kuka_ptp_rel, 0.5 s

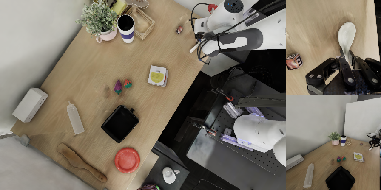R joints -31 30 -2 -129 4 159 -108, 447 -295 26, 1 -1 -100, -94 33 -1, 17. Camera 537 194 902, 4 -7 -100, -86 -51 0

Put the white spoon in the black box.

PTP_REL {A1 5.34, A2 -13.32, A3 0.05, A4 -3.97, A5 -1.87, A6 -9.59, A7 4.68}
GRIP(0.0)
